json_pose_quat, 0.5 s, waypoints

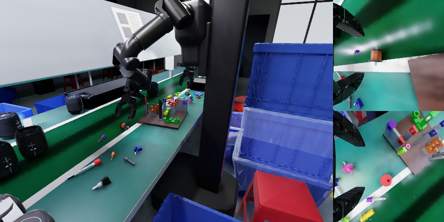R 136 -301 156, 17 25 -95, 82 -57 0, 105. L 327 281 73, 7 49 -87, -99 14 0, 97. Camera -341 1039 533, 40 -83 -38, -90 -43 0
{"right": {"position": [0.136, -0.301, 0.156], "rotation": [0.074, -0.875, -0.458, -0.137], "gripper": 0.105}, "left": {"position": [0.327, 0.281, 0.073], "rotation": [0.193, -0.635, 0.730, 0.165], "gripper": 0.097}}

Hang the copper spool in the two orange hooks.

{"right": {"rotation": [0.074, -0.875, -0.458, -0.136]}, "left": {"position": [0.324, 0.280, 0.024], "rotation": [0.193, -0.635, 0.729, 0.171], "gripper": 0.098}}
